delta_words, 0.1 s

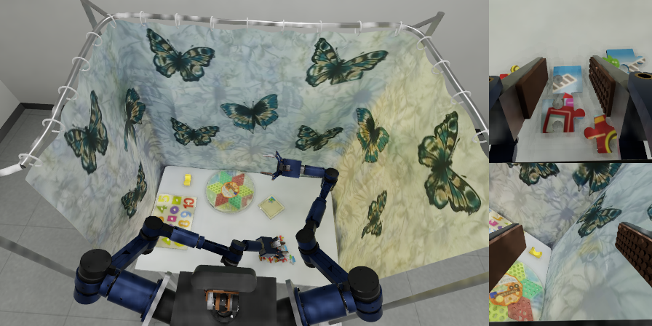R 102 1065 728, -99 1 17, 12 -66 74, 75. L 223 1364 423, 70 69 18, 25 0 -97, 38. Camera 1390, 1 82 57, 100 -2 0

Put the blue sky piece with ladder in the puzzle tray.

R left 3 down 1 near 2 tipaway 0 open 1 L down 1 away 1 tipaway 0 open 1
